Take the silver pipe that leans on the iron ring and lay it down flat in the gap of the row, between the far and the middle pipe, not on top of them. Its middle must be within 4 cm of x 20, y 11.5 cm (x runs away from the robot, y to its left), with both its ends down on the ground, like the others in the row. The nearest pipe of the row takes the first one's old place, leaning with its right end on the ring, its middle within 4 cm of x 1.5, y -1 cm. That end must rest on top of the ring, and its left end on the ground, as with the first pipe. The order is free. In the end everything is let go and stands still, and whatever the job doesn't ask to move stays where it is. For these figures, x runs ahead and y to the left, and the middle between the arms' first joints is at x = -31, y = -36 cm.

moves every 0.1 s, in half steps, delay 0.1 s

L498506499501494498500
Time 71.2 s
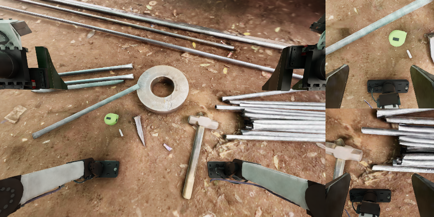C570 R587571295501588548600499500087 L411574298501589545600500500087

L498512499499486496500
L494524500500468487500
L490530499502454482500
L484542499504430476494
L482544498508414471494
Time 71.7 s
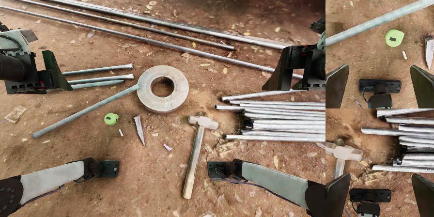C570 R587571295501588548600499500087 L410581298500592540599494514086

L481548500511400468492
L478550503512392466500
L477552507512388466494
L475552511512386466500
L475554512512386466494
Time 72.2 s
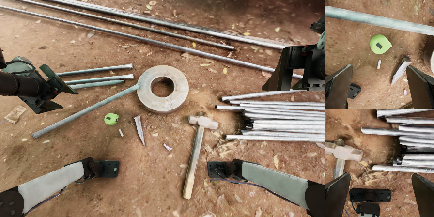C570 R587571295501588548600499500087 L408596296497593535570477567075

L473554512512384466500
L472554514510384465494
L472552514510384465500
L474552514510392470494
L475552512510400472500
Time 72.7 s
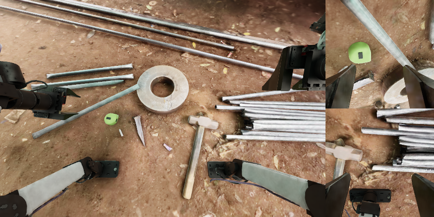C570 R587571295501588548600499500087 L404612296495595529506471596066

L478546516510416478500
L477542518510430482500
L481532519510452489500
L484528516508468494500
L489518513505480498500
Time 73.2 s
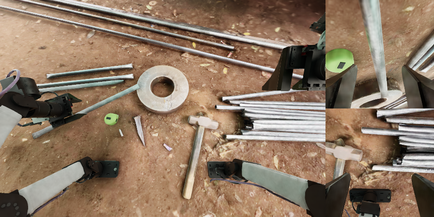C570 R587571295501588548600499500087 L401624297494596528461472588063

L492516510503488499500
L494510504501492498500
L498508499
L499506497
L499506496
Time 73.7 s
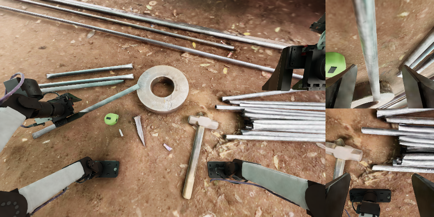C570 R587571295501588548600499500087 L400625299493595530457470585063

L500506494
L500506494
L500506494
L500506494
L500506494
L500506494
L500506494
L500506494
L500504494
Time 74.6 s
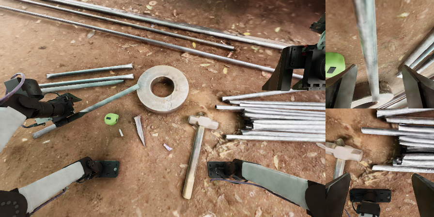C570 R587571295501588548600499500087 L400626299493595530456470585063

L499502496
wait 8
L501506496
L501510496
L504522495500500500494
L503532497500500500494
L501538503504500501493
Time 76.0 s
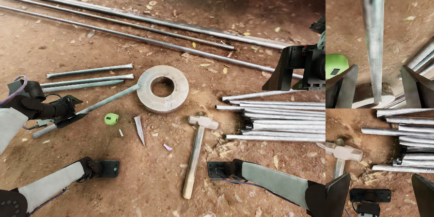C570 R587571295501588548600499500087 L401629297494596528455473585060

L497538509506500502500
L495532515507500504500
L493524521509500505500
L492514523509500505500
L493508521509502505500
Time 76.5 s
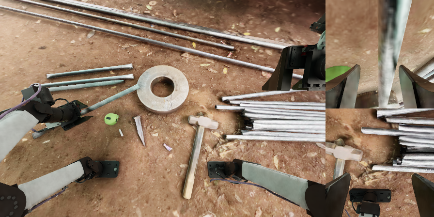C570 R587571295501588548600499500087 L401636296495596526454475585055

L494502517507502504500
L495500513505502504500
L498498512505502504460
L499498510506502502460
L499498510505502504462
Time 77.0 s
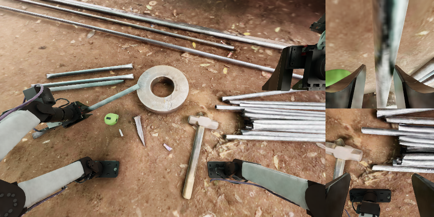C570 R587571295501588548600499500087 L401637298494596528454472584030

L502500501502502501478
L502500501500502500478
L502500501500502500478
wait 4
L501492503
L501484503
L499462510
L497440516
L492416531503504503490
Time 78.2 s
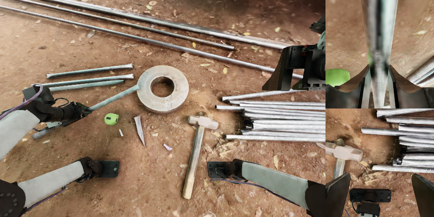C570 R587571295501588548600499500087 L401636297495596527454474585023

L486398548509506505490
L480406565509510505490
L477420574505514504490
L475444593502522505490
L471454609502528505490
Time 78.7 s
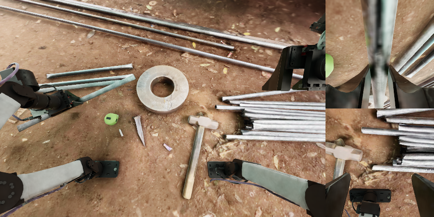C570 R587571295501588548600499500087 L395623307494596527456473586023

L472460619506532506490
L473462622506532506490
L477466617508530509490
L481470612506528508490
L485476607505526510490
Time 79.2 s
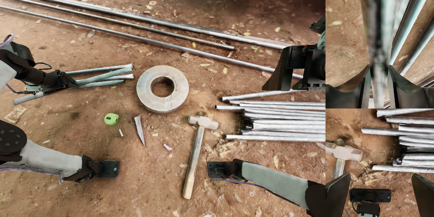C570 R587571295501588548600499500087 L387621329494596526470473592023

L483482604505522510490
L484486596502520511490
L483490593502518511490
L488498578503516510490
L494508566502514507490
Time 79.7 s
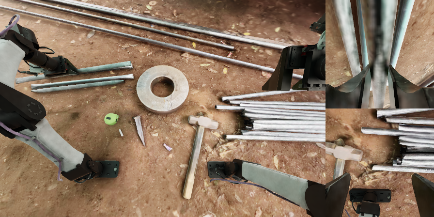C570 R587571295501588548600499500087 L381623350493596527481472594023

L502522545502512505490
L507530536502510505490
L509532530505508504490
L507534536509506505490
L507536536509506505490
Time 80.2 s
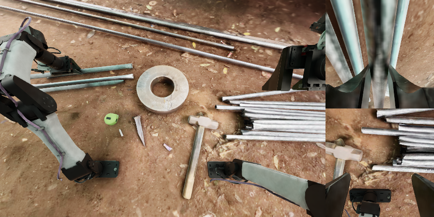C570 R587571295501588548600499500087 L379632355493597524484476596023

L505536535511506506490
L505530534511504506490
L506524532513504506490
L504520533513504505490
L502518532513502505490
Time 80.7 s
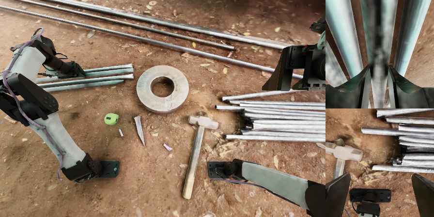C570 R587571295501588548600499500087 L380642355494597522485477596023

L500510532516500503490
L499508529514498503490
L499502527514498503490
L497504527514498503490
L497506527512498502490
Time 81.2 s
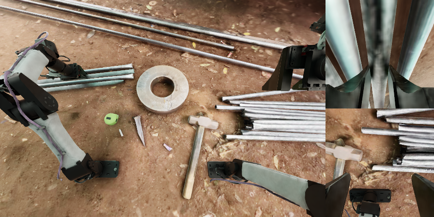C570 R587571295501588548600499500087 L380644355493597523485476596023

L497504527512498502490
L499504527512498502490
L499506527512498502490
L499506527512498502490
L497506527512498502490
L497504527512498502490
L497506527512498502490
L499506527512498502490
L499506527511498504490
L499506527509498503490
L497504527510498501490
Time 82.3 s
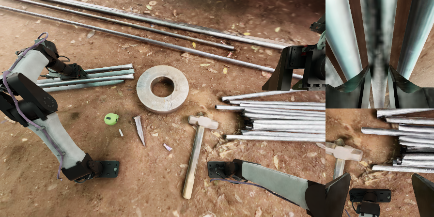C570 R587571295501588548600499500087 L380644355493597524485476596023

L497504527510498501490
L499504516510498501514
L500506506510498501508
L500504506510498501506
L504502501
L508496503
L509490499
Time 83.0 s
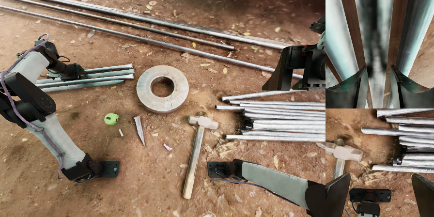C570 R587571295501588548600499500087 L379645356493596528485472595030

L510470497
L511452493
L511426485
L514402477504500501500
L518390460508502501505
L520386448512502502505
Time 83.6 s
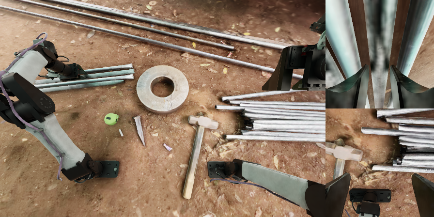C570 R587571295501588548600499500087 L380641354493596526485473595030

L521412433514504503500
L512436434516504503500
L503466448518506504500
L495480471521506505500
L488490498523506506500
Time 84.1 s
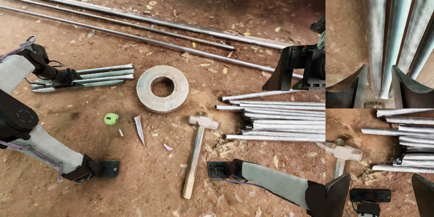C570 R587571295501588548600499500087 L384634338494597525484475595034

L482494515523506506500
L478490528523506506500
L479488531521506505500
L484488528518506504500
L490492522514506503500
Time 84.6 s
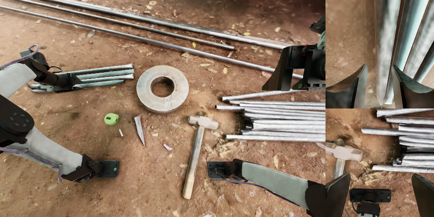C570 R587571295501588548600499500087 L381638336492595530485469594034

L496494518512504502500
L497494514510504501500
L498494512508504501500
L497490514508504501500
L497490514508504501500
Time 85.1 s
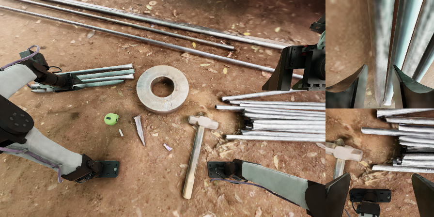C570 R587571295501588548600499500087 L380639337492595532486467594034

L497490514508504501500
L497490514508504501500
L497490514508504501500
L497490514508504501500
L498490512506502500500
L499492510
L500494506
L498494506
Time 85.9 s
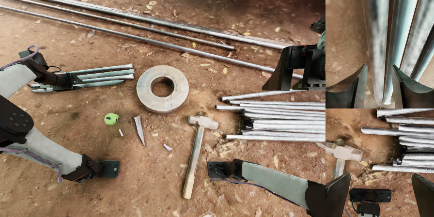C570 R587571295501588548600499500087 L380638338492594534487466593034

L498494506
L498494506
L498494506
L498494506
L498494506
L498494506
L498494506
L498494506
L496498505
L496500505
L492508504
L489516502
L485528499502500501500
L486540497
L489548494
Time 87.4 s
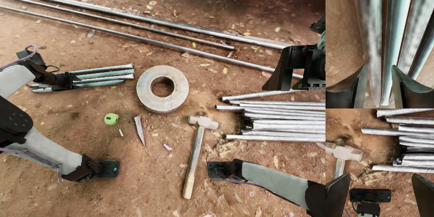C570 R587571295501588548600499500087 L378638339491593537487463592034

L492552491498502499500
L496542492
L498534493
L499524496
L502522494
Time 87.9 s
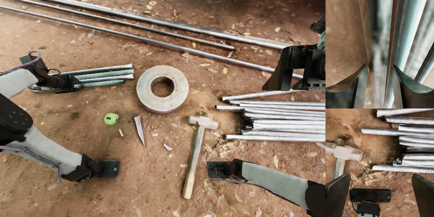C570 R587571295501588548600499500087 L376643339491592537488462592034

L502522494
L502522494
L502522494
L502522494
L502522494
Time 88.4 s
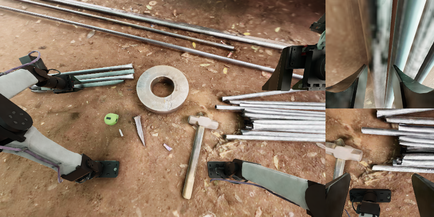C570 R587571295501588548600499500087 L376643339492592538488461591034

L504522495
L504520495
L504520495
L504522495
L504522495
L504522495
L504520495496500501466
L504520495496500501466
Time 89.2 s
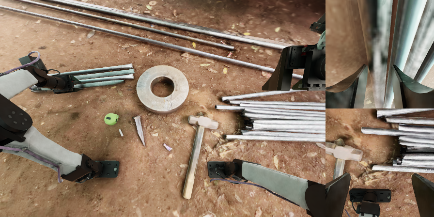C570 R587571295501588548600499500087 L376643339492592539488461591028

L504518495496500501478
L502518494494500500477
L502518494494500500477
L503510491
L505502487
L507482479
L510462472
L516434459
L524406449
L540380440498502495490
L548358447503502492490
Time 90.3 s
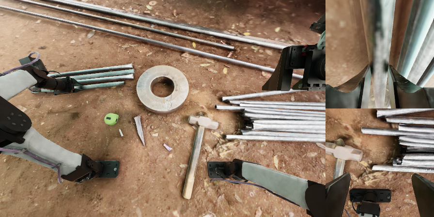C570 R587571295501588548600499500087 L378642334494594534487466593023

L564352454510504491490
L583360454510506484490
L603384451508506484490
L617406447506506483490
L631430445505506485490
